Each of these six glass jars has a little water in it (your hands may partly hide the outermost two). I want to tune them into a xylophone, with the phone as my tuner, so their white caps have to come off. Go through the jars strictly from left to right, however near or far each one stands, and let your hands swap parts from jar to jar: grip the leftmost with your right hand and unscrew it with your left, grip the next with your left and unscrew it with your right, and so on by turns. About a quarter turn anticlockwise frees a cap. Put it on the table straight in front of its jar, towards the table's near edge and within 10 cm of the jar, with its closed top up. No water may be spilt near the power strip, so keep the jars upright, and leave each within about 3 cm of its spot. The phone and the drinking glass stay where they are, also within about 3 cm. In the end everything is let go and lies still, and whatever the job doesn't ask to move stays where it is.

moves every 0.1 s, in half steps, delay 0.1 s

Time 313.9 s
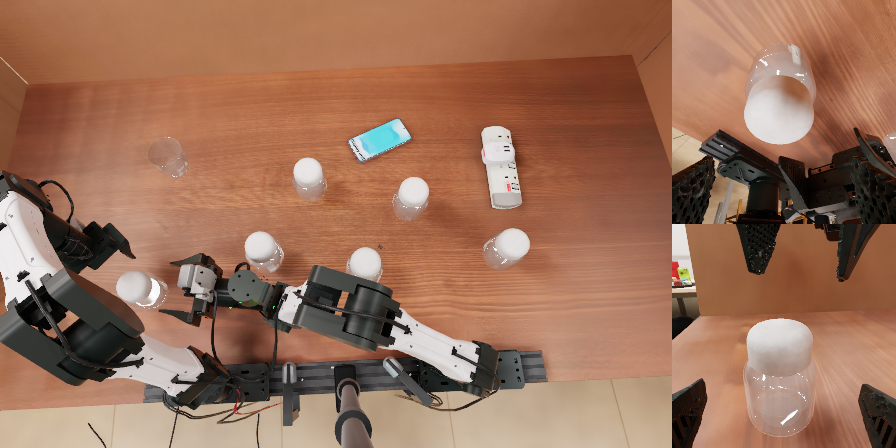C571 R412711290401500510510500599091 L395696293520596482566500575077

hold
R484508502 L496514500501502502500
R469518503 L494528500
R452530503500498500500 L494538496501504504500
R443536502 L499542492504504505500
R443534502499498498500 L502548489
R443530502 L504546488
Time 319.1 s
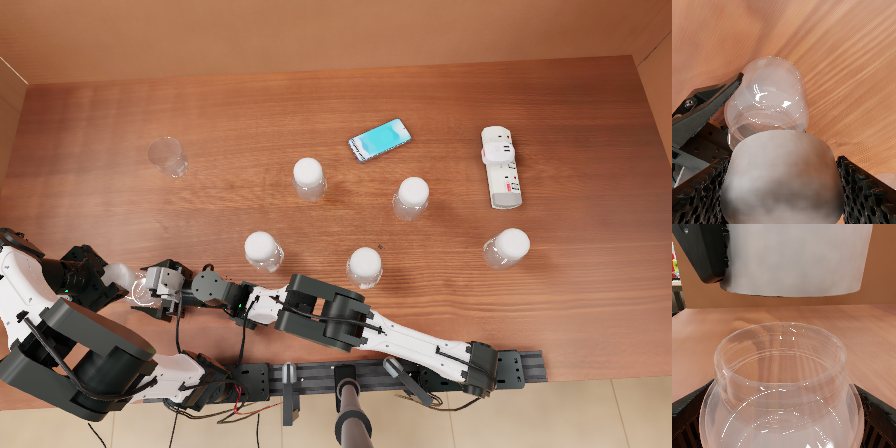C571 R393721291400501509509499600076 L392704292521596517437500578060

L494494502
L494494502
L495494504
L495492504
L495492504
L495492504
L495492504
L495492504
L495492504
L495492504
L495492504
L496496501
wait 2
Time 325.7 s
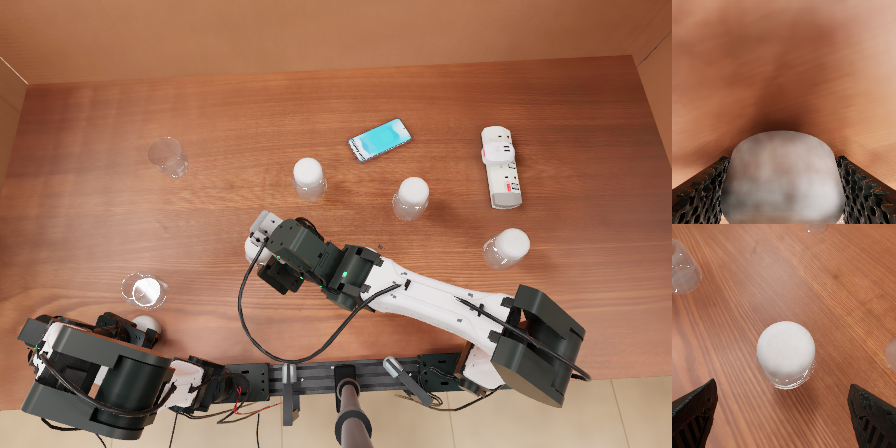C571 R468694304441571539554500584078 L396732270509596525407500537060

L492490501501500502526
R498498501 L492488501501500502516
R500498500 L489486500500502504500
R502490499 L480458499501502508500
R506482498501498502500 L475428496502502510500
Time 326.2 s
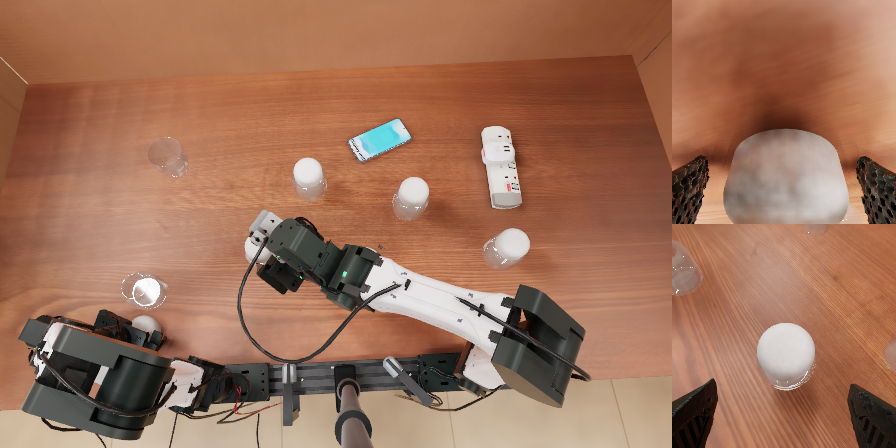C571 R468693304441570539554500584078 L398731270513596524408503538084

R507482497 L471386502508522522500
R511484494 L473360508515542533500
R509482495 L489370511519564540500
R509482495 L497390514522578543500
R509484495 L512418521523590538500
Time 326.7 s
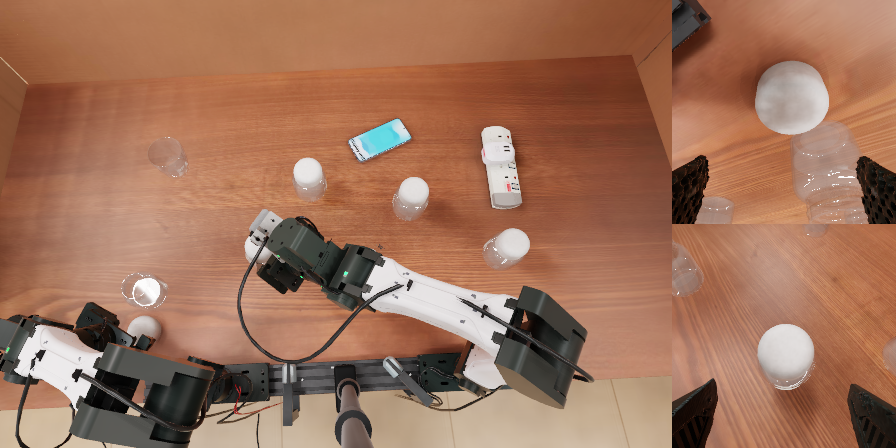C571 R468692304441570539554500584078 L400710270510595529420490560084

R509484495 L517434528524596536500
R509486495 L520450535526598535500
R509486495 L524458540530600534500
R509486495 L532474539531600527500
R509488495 L538486539534598522500
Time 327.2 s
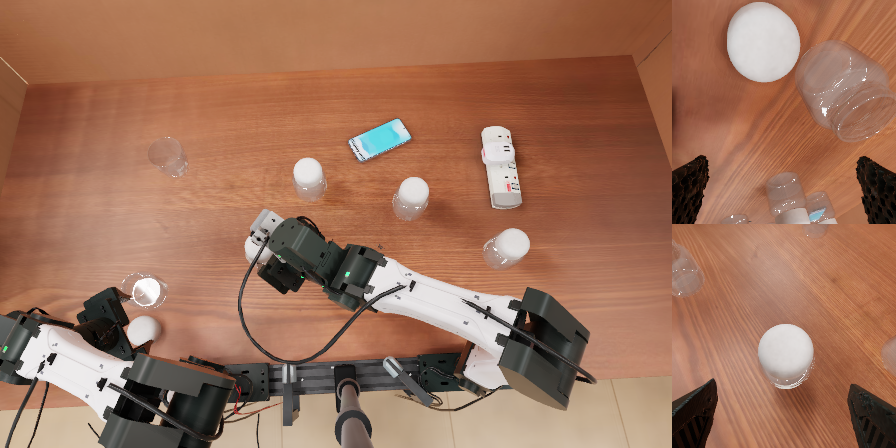C571 R469692303440570539554500584078 L407704274517591537467470589084

R507488495 L539488541536596523500
R507488495 L543488540538596522500
R509488495 L544488539541594523500
R509486495 L544488539545592524500
R508486493 L546486536548590525500
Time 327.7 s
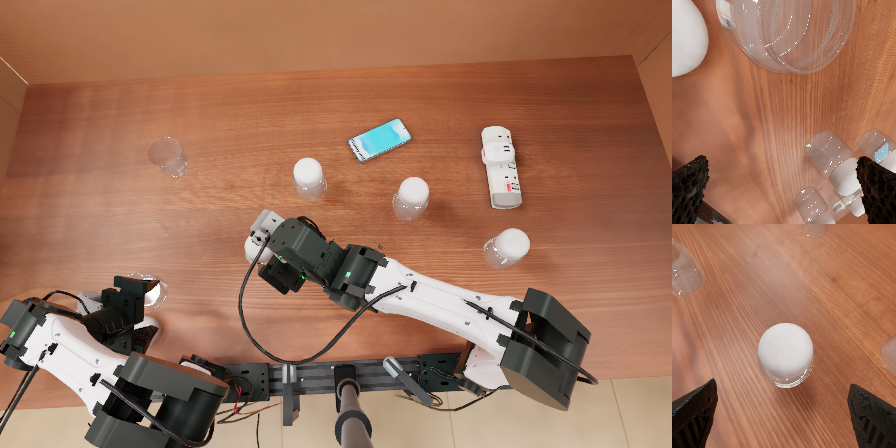C571 R469691303440570539554500584078 L414704281531584544524449582084

R507486495 L546486536552588525500
R507488495 L542484538555588528500
R507488495 L541484540558586529500
R506488493 L541484540563584530500
R507488495 L544484537564582529500
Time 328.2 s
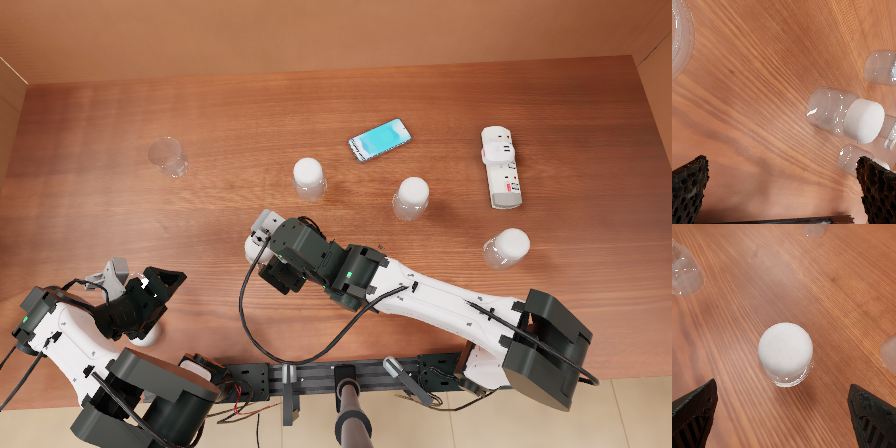C571 R469691303441570539554500584078 L422703287546575548565435539084

R505488496 L544484537566580529500
R505490496 L544482539569578530500
R501496497 L544482537573574528500
R497504499 L544482537574572526500
R497506499 L545484534576568525507
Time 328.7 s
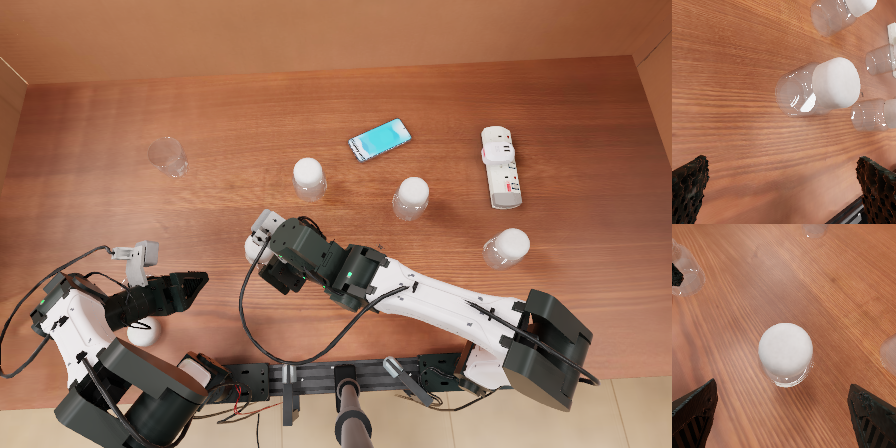C571 R469691303440570539555500584078 L431703293560563550579442479084

R499512498 L545484534578566526507
R499518498 L547484534582564525500
R499524498496500495500 L546484536583562522500
R496534501495500493500 L548490537580558519500
R491538505496500495500 L549494539578556515500
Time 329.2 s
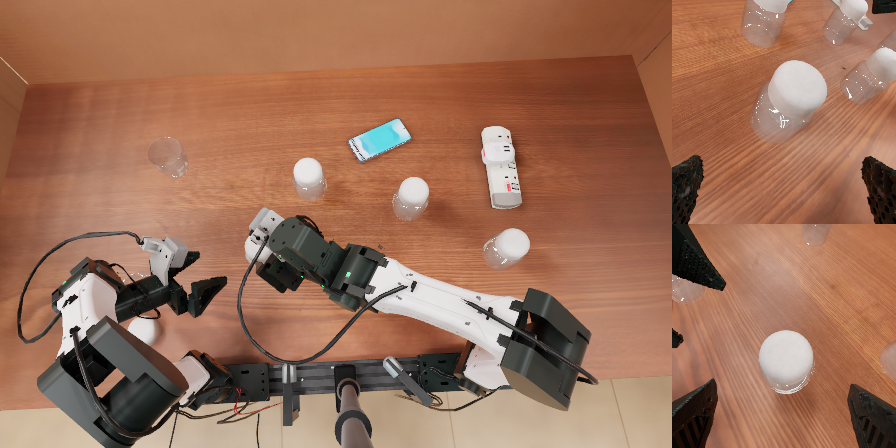C571 R468692304440569539555500584078 L439704299573549548564474428091

R483540511 L546502538560546507500
R480542514 L539510537548538501500
R488534509 L525500527532524499500
R495520504 L513490518522512500500
R499506503 L502482516518504502500
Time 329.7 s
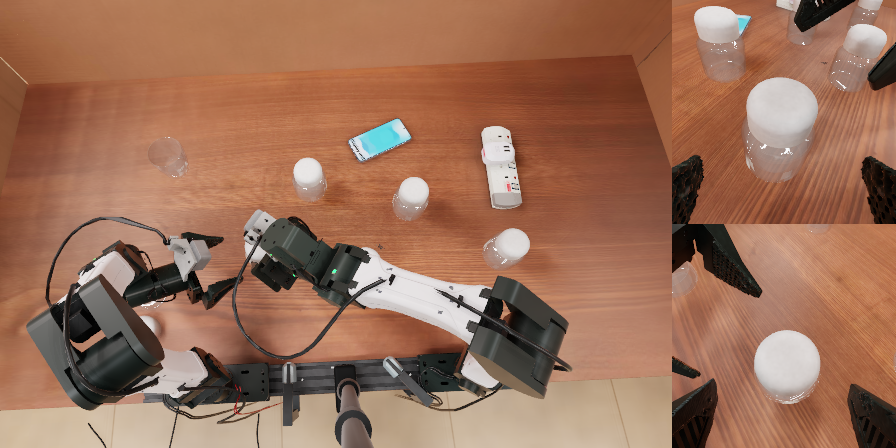C571 R465698306441570539555500584078 L446708303583539541546494412091

L501482515511502502500
R501506502 L500484513510502503500
R501506502 L500484513509502501500
R501506502 L502484510509502501500
R501506502 L500484513509502501500
R503506501 L500484513509502501500
R503506501 L500484511507502502500
R500504500 L500484511508502504500
R502504499 L500486513508502504500
R503504501 L500486513508502504500
L502484510507502502500
R503504501 L502484510507502502500
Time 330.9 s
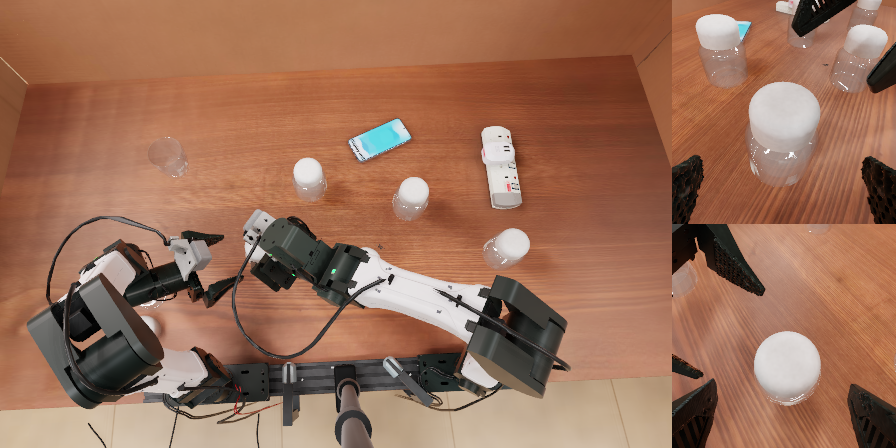C571 R464698306440570539555500584078 L446707304583538541546497411091

L500484511507502502500
L500484511507502502500
R500504500 L500484511507502502500
R499504498 L500484511507502502500
L500484511507502502500
L500484511507502502500
L500484511507502502500
L500486511507502502500
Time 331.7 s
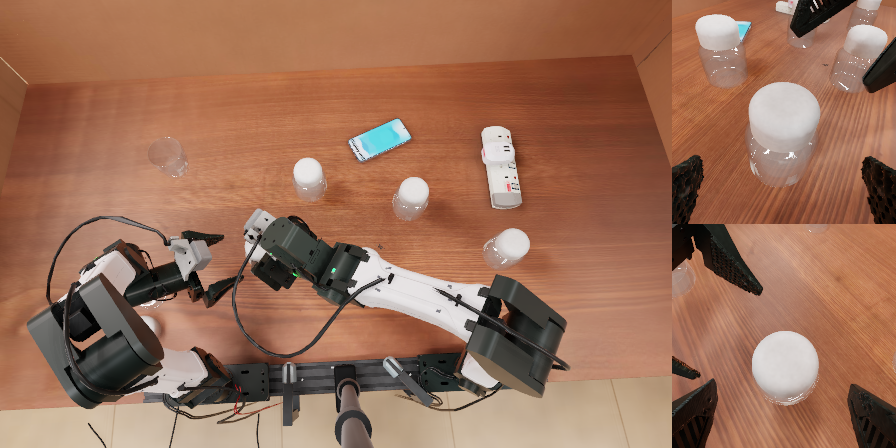C571 R465698306441570539555500584078 L446707304583538541546497411091

L499488509507502502500
L498490507
L500492504
L500494504
L499494503
